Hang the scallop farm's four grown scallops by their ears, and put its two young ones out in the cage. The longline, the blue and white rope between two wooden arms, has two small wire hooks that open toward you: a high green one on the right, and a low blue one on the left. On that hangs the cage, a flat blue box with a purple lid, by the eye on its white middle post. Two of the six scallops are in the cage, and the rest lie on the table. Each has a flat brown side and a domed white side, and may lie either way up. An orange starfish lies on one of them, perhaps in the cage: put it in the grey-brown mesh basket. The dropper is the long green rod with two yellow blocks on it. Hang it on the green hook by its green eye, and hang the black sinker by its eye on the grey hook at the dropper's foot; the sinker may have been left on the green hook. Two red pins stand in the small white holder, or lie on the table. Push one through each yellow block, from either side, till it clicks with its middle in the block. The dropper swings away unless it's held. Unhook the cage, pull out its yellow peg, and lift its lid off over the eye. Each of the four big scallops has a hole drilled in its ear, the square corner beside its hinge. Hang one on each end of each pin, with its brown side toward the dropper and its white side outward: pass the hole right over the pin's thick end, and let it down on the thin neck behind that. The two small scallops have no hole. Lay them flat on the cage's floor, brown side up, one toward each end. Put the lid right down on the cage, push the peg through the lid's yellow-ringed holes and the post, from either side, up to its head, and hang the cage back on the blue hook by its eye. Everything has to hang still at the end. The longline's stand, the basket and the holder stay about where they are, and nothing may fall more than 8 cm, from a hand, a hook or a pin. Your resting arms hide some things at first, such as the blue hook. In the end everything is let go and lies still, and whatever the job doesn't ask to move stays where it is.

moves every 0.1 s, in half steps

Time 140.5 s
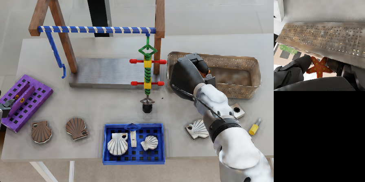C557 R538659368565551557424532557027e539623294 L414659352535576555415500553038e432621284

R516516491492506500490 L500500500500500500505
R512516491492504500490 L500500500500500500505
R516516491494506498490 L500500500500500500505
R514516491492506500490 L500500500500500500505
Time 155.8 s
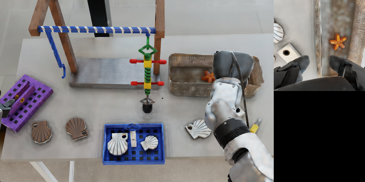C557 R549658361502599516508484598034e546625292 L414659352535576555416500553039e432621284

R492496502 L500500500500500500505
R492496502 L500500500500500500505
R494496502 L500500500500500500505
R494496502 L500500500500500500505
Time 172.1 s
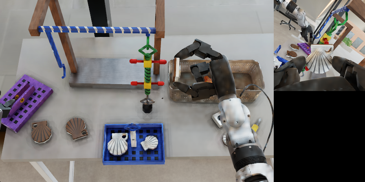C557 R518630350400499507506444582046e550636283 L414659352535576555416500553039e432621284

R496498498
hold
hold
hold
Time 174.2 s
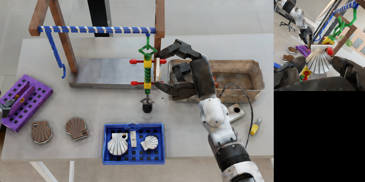C557 R508631350400498506506445583046e546636284 L414659352535576555416500553039e432621284

hold
hold
hold
hold
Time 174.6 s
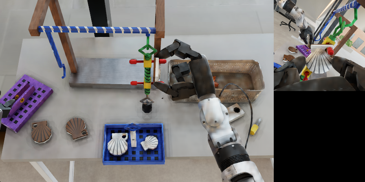C557 R508631350400499506506444583046e545636284 L414659352535576555416500553039e432621284

hold
hold
R500500500500498502524 L500500500500500500527
R500500500500498502524 L500500500500500500527
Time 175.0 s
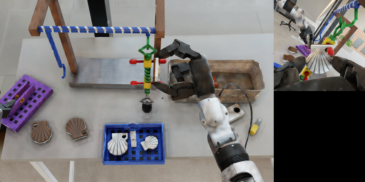C557 R508631350400499506505444583049e545636284 L414659352535576555416500553047e432621284

R500500500498500500521 L500500500500500500522
R502498500498500500513 L500500500500500500515
R500498500500500500509 L500500500500500500510
R504504500498500500507 L500500500500500500508
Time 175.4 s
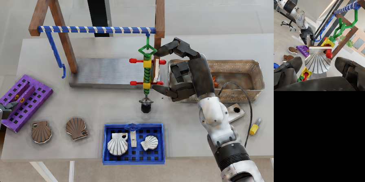C557 R507630350400499505505444583059e545636284 L414659352535576555416500553059e432621284

R502504500498500500506 L500500500500500500507
R500500500500500500505 L500500500500500500506
R500500500500500502505 L500500500500500500506
R516502499500502500505 L527502489496510504505
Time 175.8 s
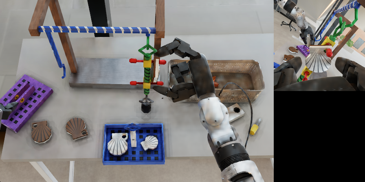C557 R508631350400499505505444583060e546636284 L414659352534577554416500554061e431622283

R530502499500502500505 L555504477494522508505
R532500496 L569504475494526508505
R536496490498500498500 L575498476496528508505
R541496482496498494500 L575498474497528510505
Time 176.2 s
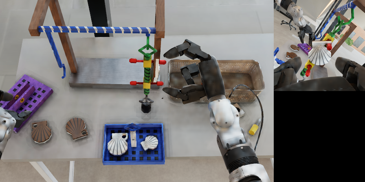C557 R513631350400500506505445583061e548636282 L423661348537580547423498564061e429623279

R537496480496498494500 L569500475495526510505
R537496472494498490500 L569502473495526510505
R538496462491496486500 L571502468493526510505
R538494462491496484500 L567504471495524510505
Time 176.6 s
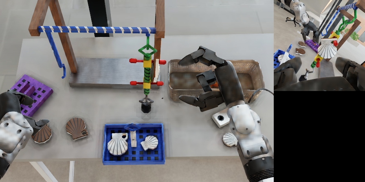C557 R521632344401509505499449586061e557637276 L437661343539585537437495578061e428624277

R534490456491496482500 L569504471495526510505
R536494452489496481500 L571506468493528512505
R536494454489498481500 L569508469493526510505
R534492454489496483500 L571508468493526510505
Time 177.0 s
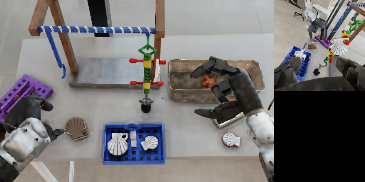C557 R527632336402522501491456589061e566635268 L449662338538589527451494587061e428625277

R538492450487496481500 L573506468493528510505
R538494454489498481500 L569504471495526510505
R523492475494500490500 L569506469493526510505
R510492494 L572506466493528510505
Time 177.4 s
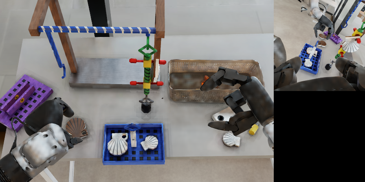C557 R532632329405531497485463592061e571631263 L459662333536591519464495593061e431626279

R508494502 L567506469493526510505
R508496502 L568508467493526512505
R508496502 L567508469493526512505
R508498502 L563506471493526510505
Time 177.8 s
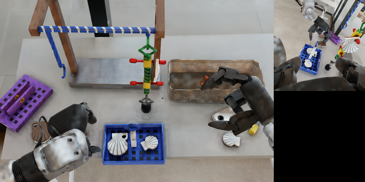C557 R532631329405531497485463592061e571631263 L473663328532594509482496598061e436628284

R508498502 L537506480494516508505
R506500502 L533504482496514506505
L531504482496512506505e517494519
L535502482496514504505e517492521
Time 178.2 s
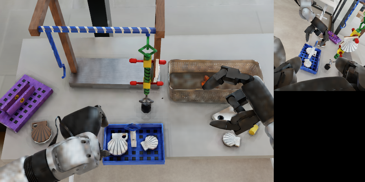C557 R533631329405531498486463592061e572631263 L478663325528596506491497600061e440628287

L529508481492510502505
L525506487496508502505
L522504491496506502505
L520502493498506502505
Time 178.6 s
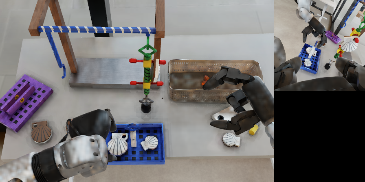C557 R533631329405531498486463592061e572631262 L483664323527596502496499600061e442628289

L518502491498506502505e509488514
L518502491498508502505e509486516
L516504491496506500505
L512506493496502500505
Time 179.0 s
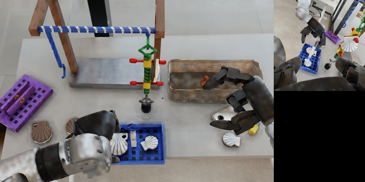C557 R533631329405531498486463592061e572631262 L484664322525597501499500600061e443626291

L508502496498500498505
L504500498498500498505
L504498500500500498505
L506498500500500498505
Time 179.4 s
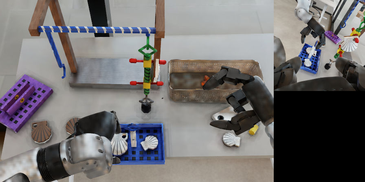C557 R533631329405531498486463592061e572631262 L485664322525597500499500600061e444627291

L506498500500500498505
L502500500500500500505
L500502498498500500505
L500502498498500500505
L501514512498500500505
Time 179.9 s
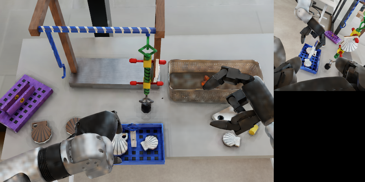C557 R533631329405531498486463592061e572631262 L485664322526597499499501600061e444627291

L501522522500500500505
L499524530502500502505
L499524522502500500505
L497520518502500500505
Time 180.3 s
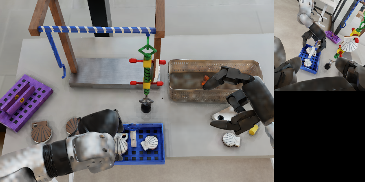C557 R533631329405531498486463592061e572631262 L486669325526597498499502600061e444625293

L499518514504500500505e500488508
L497512512504500502505e502486508
L498514506502500502505
L498518502500500500505
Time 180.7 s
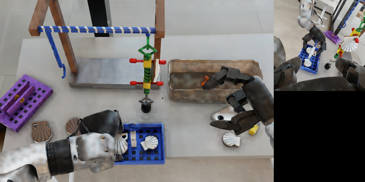C557 R533631329405531498486463592061e572631262 L486671326525597499499501600061e445624293

L498516504502500500505
L498512504502500500505
L500506504502500500505
L500502502502500500505
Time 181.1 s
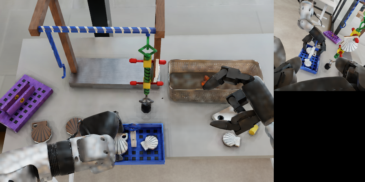C557 R533631329405531498486463592061e572631262 L485673327525597500499501600061e445624293

L500502502500500500505
L500502502500500500505
L500502500500500500460
L500502500500500500460
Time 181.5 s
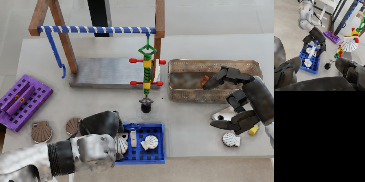C557 R533631329405531498486463592061e572631262 L485673327526597500499500600056e445624293

L500500498500502500460
L500500498500500500460
L500500498500500500460
hold
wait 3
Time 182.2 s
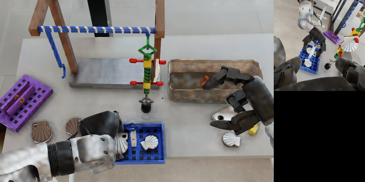C557 R533631329405531498486463592061e572631262 L485673327526597500499500600056e445624293

L500480500
L498460500
L494446508502502490490
L493442514505502482490
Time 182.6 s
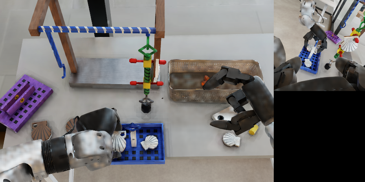C557 R533631329405531498486463592061e572631262 L484668327527596499499502600056e442621293

L489452519504504468490
L491460520506504460490
L487466529510506453490
L489472527508506454490
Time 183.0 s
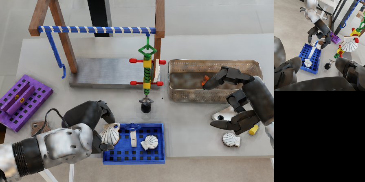C557 R533631329405531498486463592061e572631262 L480663329548588498500502600056e434617288

L485472529510506453490
L486470531510506453490
L482464535512504453490
L482464533512504453490
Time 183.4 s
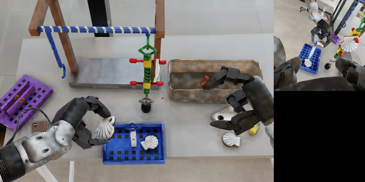C557 R533631329405531498486463592061e572631262 L478661332570571497503501600056e429617282

L482464533512504453490
L480462535512504453490
L488462535512502453490
L498464532510502453490
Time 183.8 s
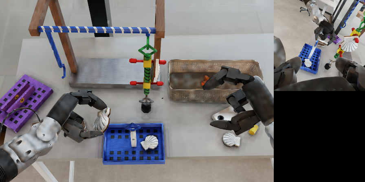C557 R533631329405531498486463592061e572631262 L476657336586550497505498600056e428620280

L510464532510502451490
L512464531508500454490
L515466529508500454490
L513468529508500456490
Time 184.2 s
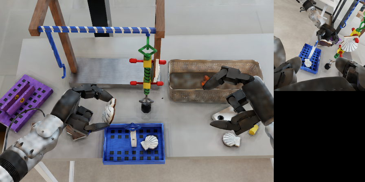C557 R533631329405531498486463592061e572631262 L480654339597525495507494600056e433626281

L515468529508500454490
L513468529506500454490
L503476522505498470490
L499478520505496474490
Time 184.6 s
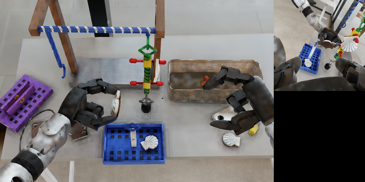C557 R533631329405531498486463592061e572631262 L484651342600502494506493600056e439632284

L505476518507498474490
L511476517507500472490
L503480516507498482490
L501480514505498484490
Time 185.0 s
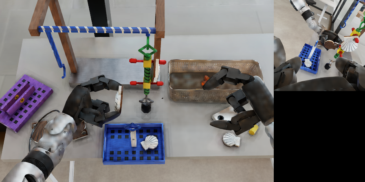C557 R533631329405531498486463592061e572631262 L485649344599490494505491599056e444634285

L505480514505500482490
L509478516505500478490
L509480516505500478490
L501484512505498484490
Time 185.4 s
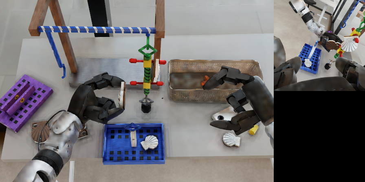C557 R533631329405531498486463592061e572631262 L487648345597478493505490599056e449635287

L497486510506498492490
L496488506
L500488506
L500488504
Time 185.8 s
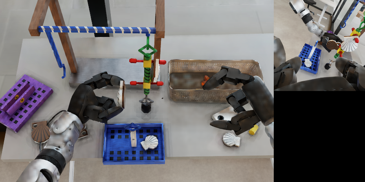C557 R533631329405531498486463592061e572631262 L487647346597475494504489599056e450636287

L500488504
L500492502
L502494502
hold
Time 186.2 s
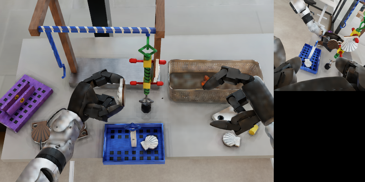C557 R533631329405531498486463592061e572631262 L487646346596475493504488599056e451635288

hold
hold
hold
L512500499500502496490
L524498499500502492490
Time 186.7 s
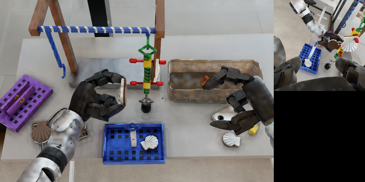C557 R533631329405531498486463592061e572631262 L489646346596474493504487599056e452635288

L530498499500504492490
L526498499500502494490
L524498499
L522500499
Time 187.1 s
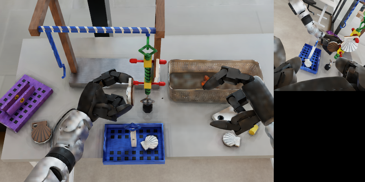C557 R533631329405531498486463592061e572631262 L493646346595470493504488599056e455636289

L520500497
L522502497
L520502497
L518502497
